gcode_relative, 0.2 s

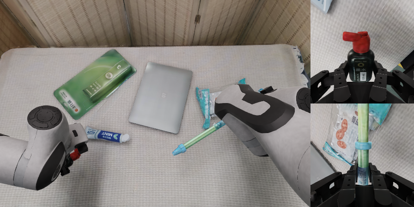R 430 -284 126, 26 18 -95, -80 -51 -31, 19. L 266 309 110, -15 27 -95, -85 -52 -1, 45. Camera 152 -39 863, 41 4 -91, 2 -100 -3

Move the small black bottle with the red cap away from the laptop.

T1 G91 G1 X-18.3 Y-20.8 Z-0.4 A-0.3 B0.3 C-0.3 S0.0
T2 G91 G1 X-4.8 Y10.7 Z-1.4 A-0.2 B0.3 C2.6 S5.3
